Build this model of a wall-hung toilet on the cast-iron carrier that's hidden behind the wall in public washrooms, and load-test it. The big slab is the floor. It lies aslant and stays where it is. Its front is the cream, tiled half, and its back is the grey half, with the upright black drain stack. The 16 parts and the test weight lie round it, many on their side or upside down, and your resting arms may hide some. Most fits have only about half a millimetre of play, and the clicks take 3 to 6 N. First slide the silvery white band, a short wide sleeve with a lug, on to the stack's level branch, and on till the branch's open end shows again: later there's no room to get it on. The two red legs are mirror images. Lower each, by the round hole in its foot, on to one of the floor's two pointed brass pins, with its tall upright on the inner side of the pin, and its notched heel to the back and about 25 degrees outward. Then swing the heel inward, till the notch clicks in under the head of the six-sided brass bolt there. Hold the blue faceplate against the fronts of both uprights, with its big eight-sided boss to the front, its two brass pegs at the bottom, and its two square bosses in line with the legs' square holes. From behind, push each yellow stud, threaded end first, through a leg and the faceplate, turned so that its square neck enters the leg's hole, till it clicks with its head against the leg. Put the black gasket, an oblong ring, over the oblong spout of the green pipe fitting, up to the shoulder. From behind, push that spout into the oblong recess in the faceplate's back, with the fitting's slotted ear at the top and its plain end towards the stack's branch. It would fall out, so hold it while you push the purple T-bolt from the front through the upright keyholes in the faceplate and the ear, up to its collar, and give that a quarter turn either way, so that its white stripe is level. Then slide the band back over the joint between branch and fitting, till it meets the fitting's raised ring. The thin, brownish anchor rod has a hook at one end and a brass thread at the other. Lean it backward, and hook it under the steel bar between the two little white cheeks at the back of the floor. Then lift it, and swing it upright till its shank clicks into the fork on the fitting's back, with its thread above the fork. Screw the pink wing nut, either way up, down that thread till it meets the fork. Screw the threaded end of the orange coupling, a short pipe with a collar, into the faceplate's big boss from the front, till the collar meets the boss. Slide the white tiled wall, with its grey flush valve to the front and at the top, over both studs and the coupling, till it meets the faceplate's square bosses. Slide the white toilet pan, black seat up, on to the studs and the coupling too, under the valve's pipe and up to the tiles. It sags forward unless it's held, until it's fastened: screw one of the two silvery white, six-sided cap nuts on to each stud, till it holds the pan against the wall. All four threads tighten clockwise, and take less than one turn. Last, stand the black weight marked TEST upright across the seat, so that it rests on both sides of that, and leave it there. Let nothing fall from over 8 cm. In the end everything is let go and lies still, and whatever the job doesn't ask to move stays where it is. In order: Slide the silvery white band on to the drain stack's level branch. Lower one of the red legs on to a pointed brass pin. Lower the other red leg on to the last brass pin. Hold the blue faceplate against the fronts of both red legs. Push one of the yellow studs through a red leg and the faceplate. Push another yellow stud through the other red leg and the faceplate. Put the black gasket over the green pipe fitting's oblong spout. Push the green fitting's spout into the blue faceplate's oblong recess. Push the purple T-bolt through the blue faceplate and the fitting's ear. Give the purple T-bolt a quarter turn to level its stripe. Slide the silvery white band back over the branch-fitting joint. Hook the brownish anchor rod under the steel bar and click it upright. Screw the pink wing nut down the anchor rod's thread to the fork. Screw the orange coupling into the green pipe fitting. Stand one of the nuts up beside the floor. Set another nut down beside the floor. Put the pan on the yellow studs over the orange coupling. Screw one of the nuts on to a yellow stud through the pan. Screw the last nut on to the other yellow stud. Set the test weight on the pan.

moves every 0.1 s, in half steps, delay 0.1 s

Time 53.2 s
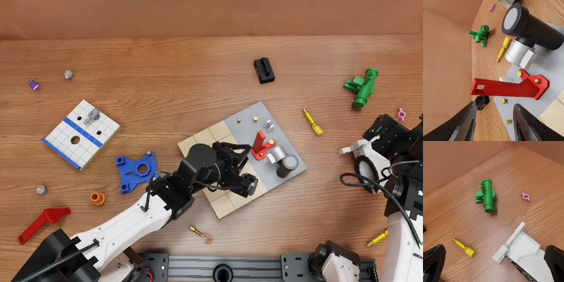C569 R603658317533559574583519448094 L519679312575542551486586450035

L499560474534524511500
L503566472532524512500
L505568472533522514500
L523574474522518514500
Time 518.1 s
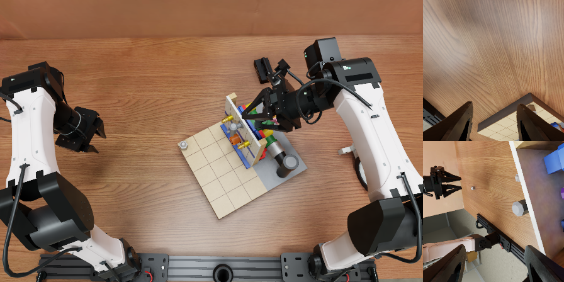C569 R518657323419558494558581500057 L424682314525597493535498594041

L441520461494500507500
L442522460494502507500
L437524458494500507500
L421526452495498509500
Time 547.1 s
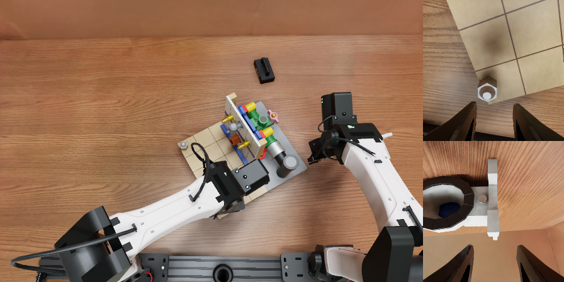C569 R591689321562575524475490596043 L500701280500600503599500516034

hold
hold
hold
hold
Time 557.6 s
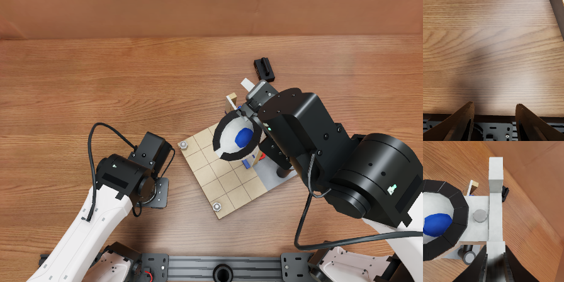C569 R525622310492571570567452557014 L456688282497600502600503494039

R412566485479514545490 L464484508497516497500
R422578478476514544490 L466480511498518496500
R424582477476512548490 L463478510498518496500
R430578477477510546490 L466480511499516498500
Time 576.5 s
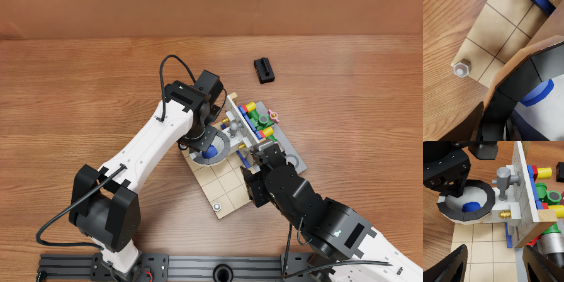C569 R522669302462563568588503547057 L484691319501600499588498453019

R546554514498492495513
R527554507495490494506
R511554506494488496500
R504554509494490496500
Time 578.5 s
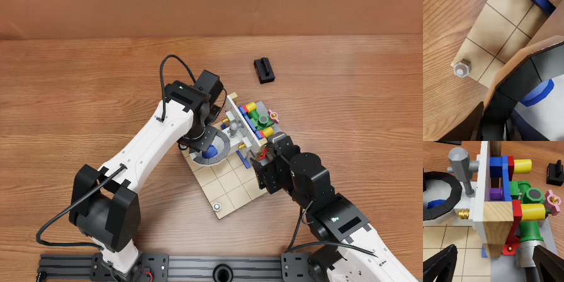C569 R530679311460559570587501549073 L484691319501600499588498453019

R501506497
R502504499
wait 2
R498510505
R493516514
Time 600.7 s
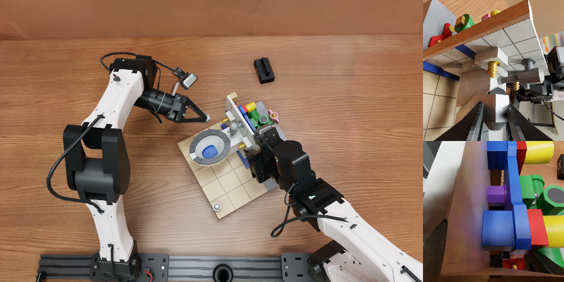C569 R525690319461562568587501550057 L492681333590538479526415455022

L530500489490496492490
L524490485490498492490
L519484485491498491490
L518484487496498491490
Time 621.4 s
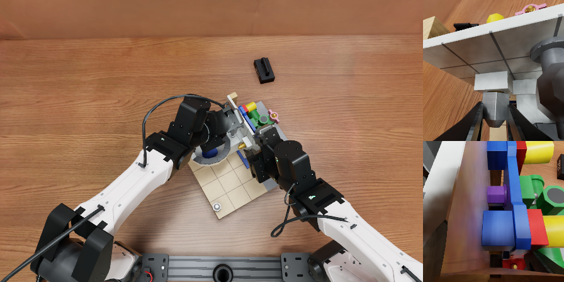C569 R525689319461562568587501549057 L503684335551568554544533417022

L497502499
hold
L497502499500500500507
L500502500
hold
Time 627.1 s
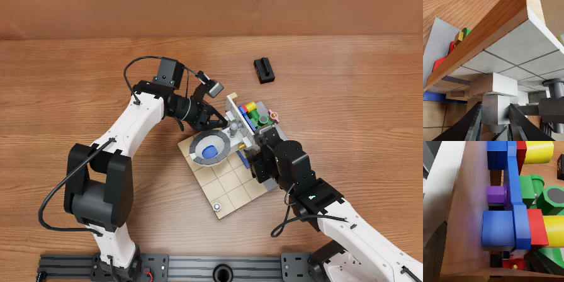C569 R525689319461562568587501550057 L504686333584554492536434433023

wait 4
L502500499506500504500
L503502501511500506500
L502502499518500510500
L500502500524500513500
L498504501528498518500
L498504501531498521500
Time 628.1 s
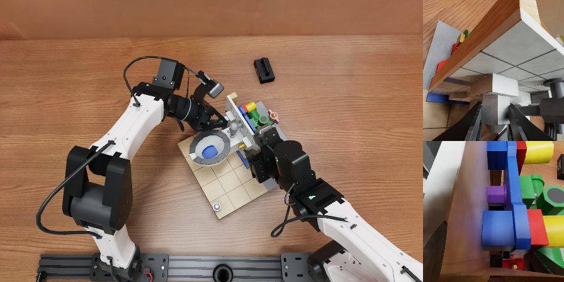C569 R525689319461562568587501550057 L504686333583556495537439430023

L496504502534498522500
L496502502537500523500
L496502502539500522500
L496502502539500522500
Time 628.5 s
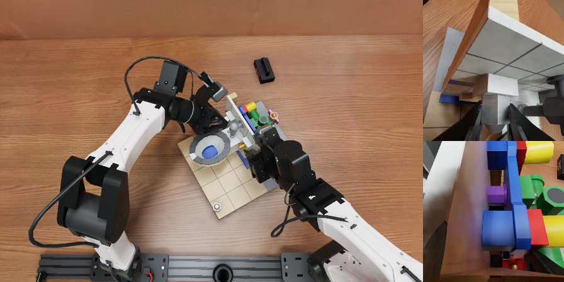C569 R525689319461562568587501550057 L504686334579562503541451423023

L497502503539498522500
L497502503539498524500
L497502503539498524500
L497502503539498524500
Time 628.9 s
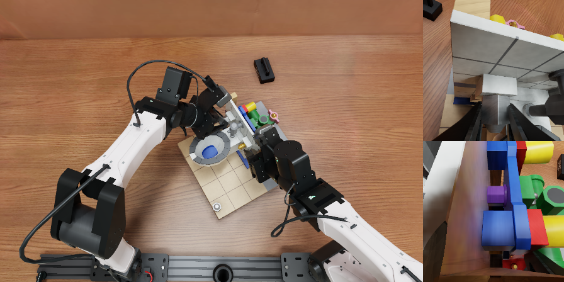C569 R525689319461562568587501550057 L504686334572567515545471416023

L497502503539500524500
L497502503538498525500
L497502503539498524500
L497502503539498524500
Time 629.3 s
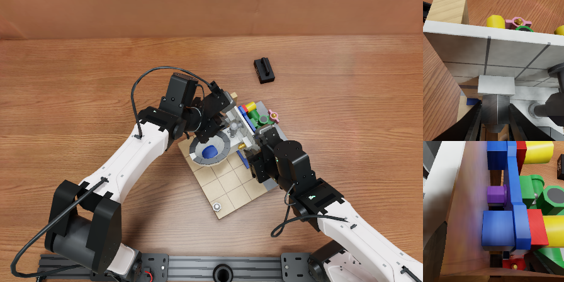C569 R525689319461562568587501550057 L504685334566570527547490412023

L496502502539498524500
L495502502538498525500
L496502502537498523500
L496502502535498524500
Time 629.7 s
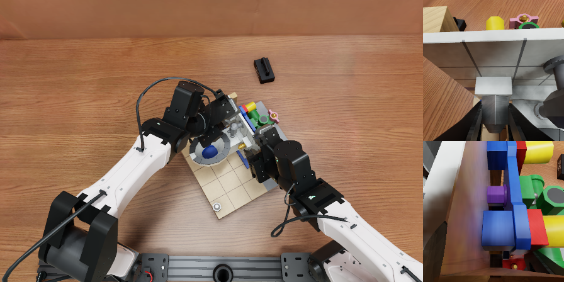C569 R525689319461562568587501550057 L504685335559570540547510412022

L496502502534498522500
L496502502531498521500
L496502502525498517500
L496502502517498512500
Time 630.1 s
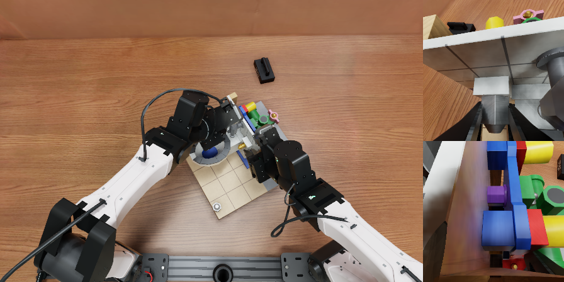C569 R525689319461562568587501549057 L504685335554568549546525415022

L496502502511498510500
L496502502510498508500
L497502499510500507500
R499500498500500500490 L496500502503500503490
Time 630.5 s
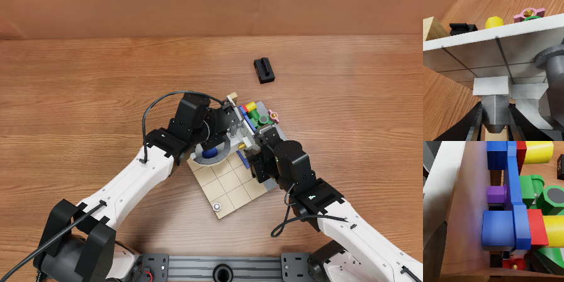C569 R525689319461562568587501549057 L504684335553568551545528415022

R497500497 L495500502497498499490
L496500502
L495500502
R500500500500500500514 L496500502497498497514
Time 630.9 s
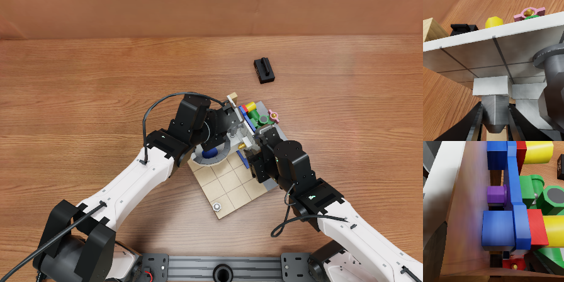C569 R525689319461562568587501549057 L504684335553568551545529416022

R499500498500500500508 L496500502497498497507
R502512495
R503518497495498494500
R503520497495498494500
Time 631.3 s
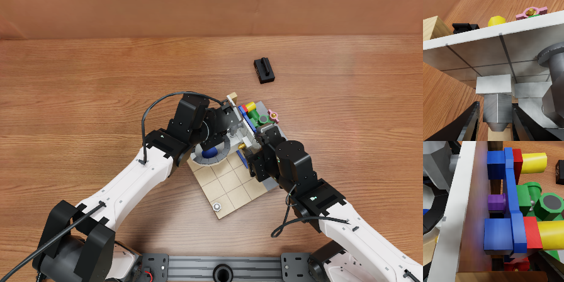C569 R525687320459560569587503549065 L503684336552568552545529416029

R503518497495498494500
R503518497495498494500
R503518497497498493505 L504500498
R501516497496498495505
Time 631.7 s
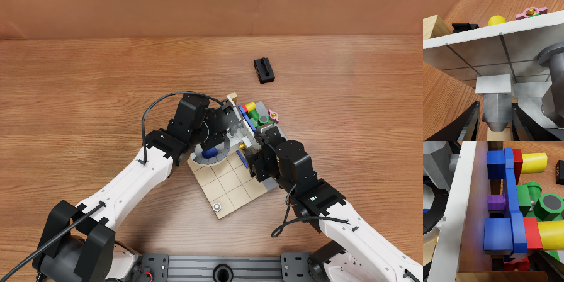C569 R525687320459560569587502549065 L503684335552568552546529416028

R503516497496500495500
R504514498
R504514498
R504514498
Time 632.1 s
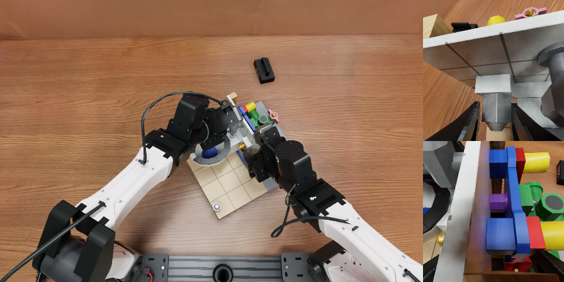C569 R525687320459560569587502550069 L503684335553568551546528416028

R508506490 L491486491
R513498481 L478472479
R520484467 L465454467
R527472457 L461440463
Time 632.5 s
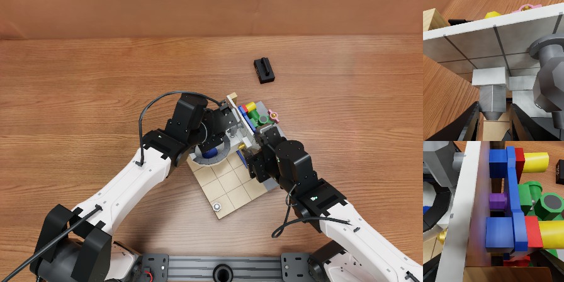C569 R525686319460561569587501550069 L501683333553569549545526415028

R523482459 L470456476506500499500
R524516461488502497500 L480480494507500501500
R522552461479502492500 L486502502504498505500
R521558464479502492500 L485506505502496505500
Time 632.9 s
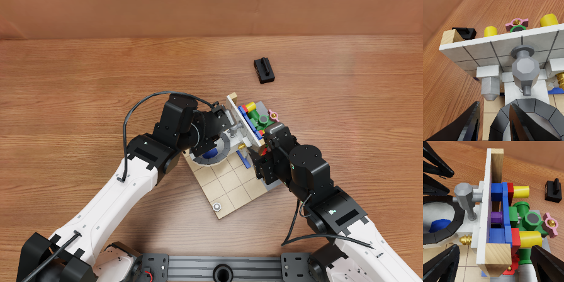C569 R527674316458554573586499550069 L499676328556567549544526414028

R520552467480502494500 L485506505502496505500
R518550468480502494500 L485506507504496505500
R518550468480502494500 L487506506504496505500
R515554471480502494500 L489506505502496505500
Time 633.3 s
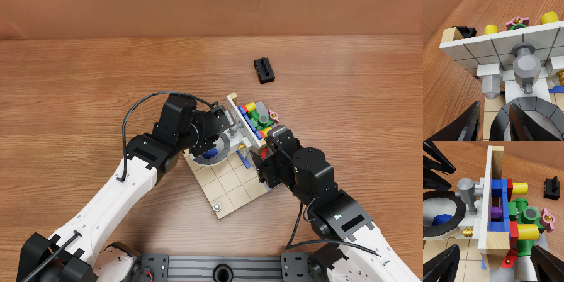C569 R528672313458554573586499551069 L498676329555568549544526414028

R513558475480502496500 L490506502
R512564477478502495500 L492504501
R512566477478502495500 L494504501
R512566477478502495500
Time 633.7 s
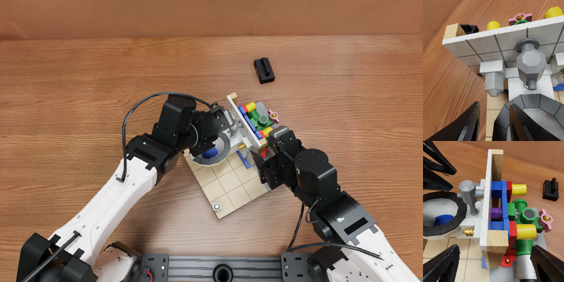C569 R529671313458554573586499551069 L497676329553568550545528415028

R512566477478502495500
R509560481480502496500
R508554483485502496500
R505542487488502497500
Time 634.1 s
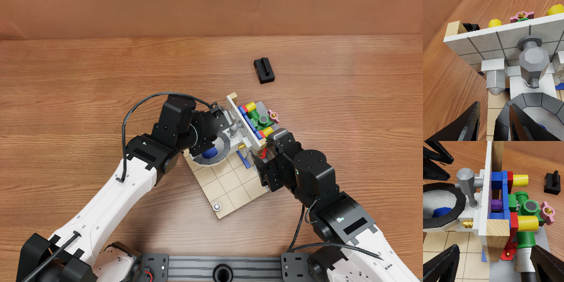C569 R529675311459558571586499551069 L497676329553568551545528415028

R503524492491502500500
R503510497
R501506497
R499504498
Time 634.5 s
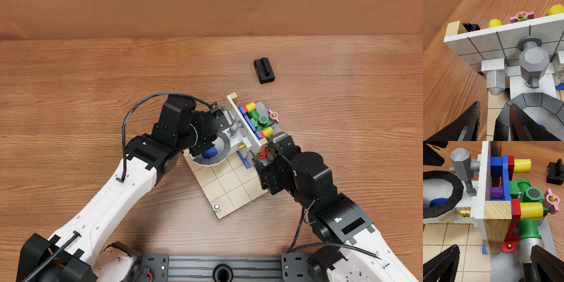C569 R530678310460560569587500550069 L497676329553568551545528415028

hold
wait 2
R517478488 L499490494489490496500
R533456476 L497478488480480494500
R527446486505500502500 L499472494483482492500
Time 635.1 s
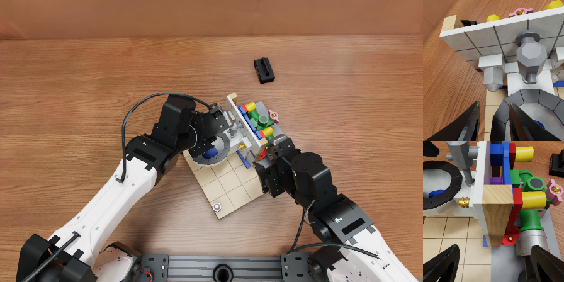C569 R532681308462565565587502549069 L496678327551571548546524415028

R523410507511502504500 L505450506489478490500
R532398516504504500500 L504448505486476489500
R538400520503504497500 L502452504486474489500
R528414547503502497500 L503456503486474489500
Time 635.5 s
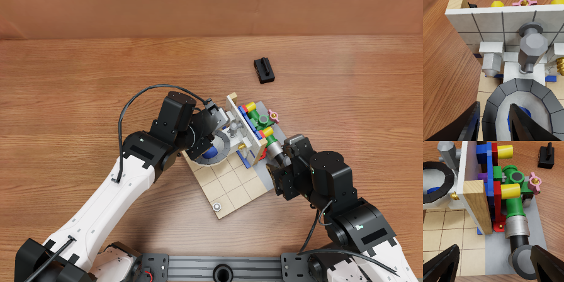C569 R539673306465568565590504544069 L494676325547576545556514418028

R520432568502500495500 L502460499483474488500
R517446582498500495500 L504460498483474488500
R515460586498500495492 L505462498483474488500
R511464592502500495492 L504464498484474490500
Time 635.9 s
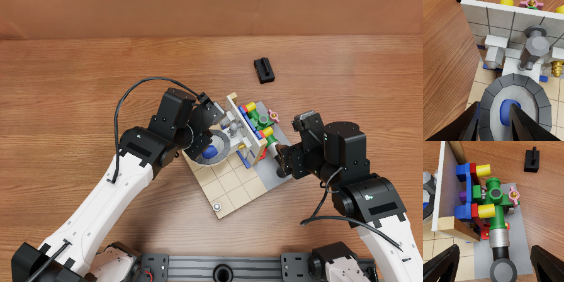C569 R543667316470573561592505540067 L492674323544580541566503425028

R509470593503500497500 L505468496484474490500
R506466567507498497500 L507472501491480491500
R505470570507498497495 L506474499489480490500
R505474579507500497495 L505476496487478491500
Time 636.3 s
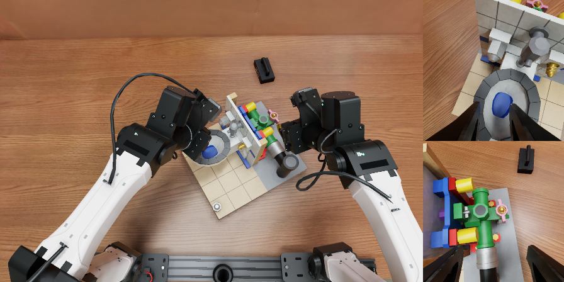C569 R545668327472577557592505538061 L490673320542583538574493433028

R507480598506502495500 L502474495484476490500
R507482569507500497500 L505476502490482492500
R508482571507500497495 L504476500490482492505
R508482582506502495495 L505480496487480491505
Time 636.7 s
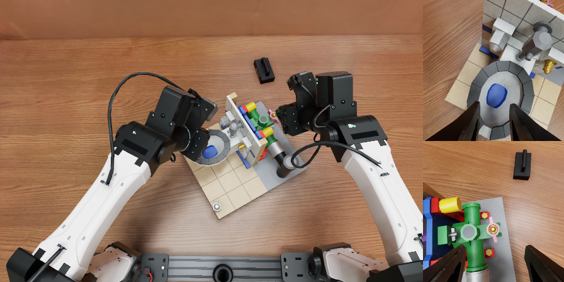C569 R545670338474579555593506536056 L489672318540585534580486442029

R505490599506502495500 L503484492482476490500
R508502600504504494495 L503484492482474490500
R510502599506504493495 L503484492482474489500
R512502600506506493500 L502486490480474489500
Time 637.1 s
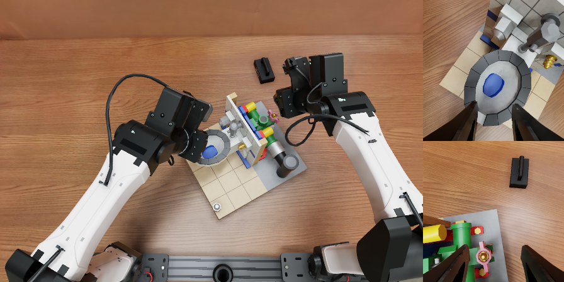C569 R544674350474581553593506535050 L487673314537588529586479453032

R512506600506506493500 L504486489479474488500
R512510600504506494500 L507486490481474487500
R511514598503508492500 L504488489479474488500
R510520594503508492500 L503492488479472488505
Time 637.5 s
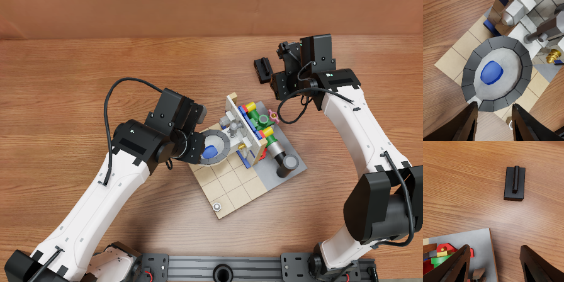C569 R543679364476583551594506534049 L486674310536590523590473467032

R507524589501508493500 L504492489478472486505
R505528588499508494500 L503494488478472486500
R503534584499508494500 L503498483476472487500
R502538582499508494500 L502502479475472487500
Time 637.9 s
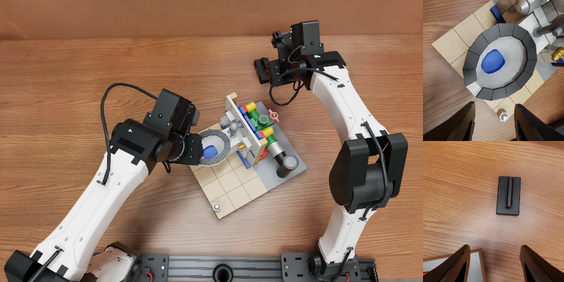C569 R543687377480585549595505532049 L485675307536591518593467482037

R503538573499508494500 L502504479475474489500
R499538566499508494500 L499512474473470488500
R499538562499508494500 L498518466467466486500
R501520546502508495500 L495524460461464487505
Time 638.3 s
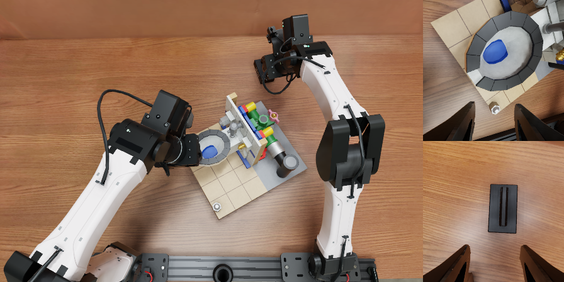C569 R543696386483587545596504528049 L484676304538592513593462499037

R502504530505506496500 L498524461461462487505
R502488519506504495500 L501524464461462487500
R500480520507502497500 L502526462460462485500
R499482518507500497500 L502526462458460486500
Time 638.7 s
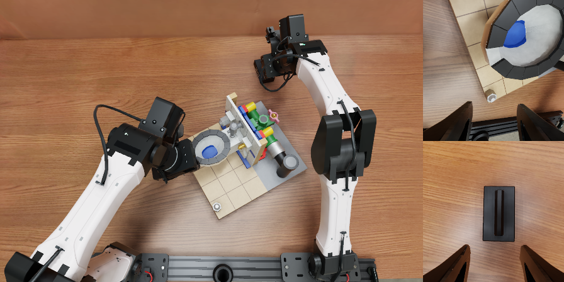C569 R543700389485588544597504526049 L483680298540592503589460523041

R499484518507500497500 L505526463458460486500
R499492512 L508524464458460486500
R497498508 L508526465460460485500
R498500505 L512526468461460487500
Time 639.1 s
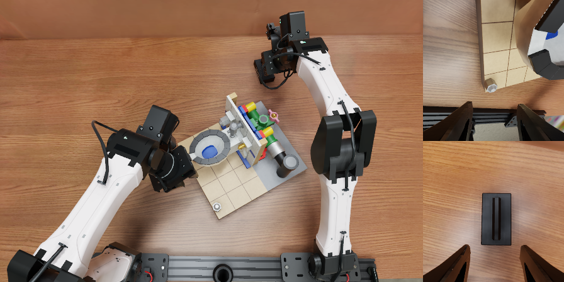C569 R544698391486587547597502525049 L482685292545589494580463547041

L513524470461460487500
L516524473460460485500
L519524474458460486500
L522524475458460486500
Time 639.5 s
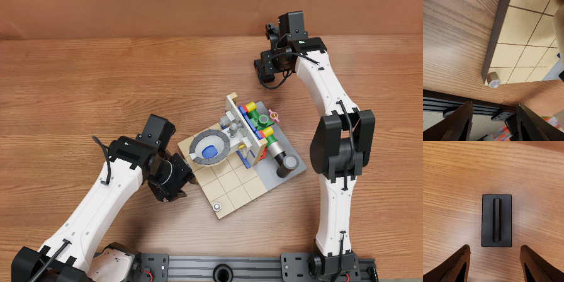C569 R543698391486587547597501525049 L483690287550585487568470567041

L523526474458460486500
L524526476459462488500
L525522478460468490500
L525516482465472490500
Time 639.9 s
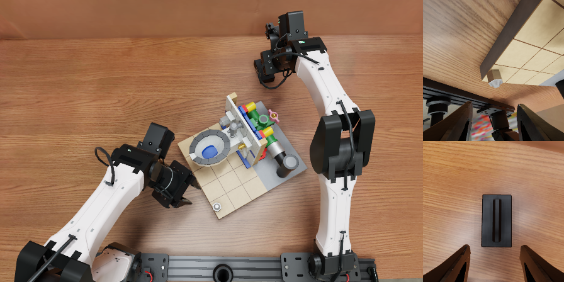C569 R543698391486587547597501525049 L486695284557580484553479582041

L520512486473480493500
L518512485473484494500
L518512487475486494500
L520516486475484494500
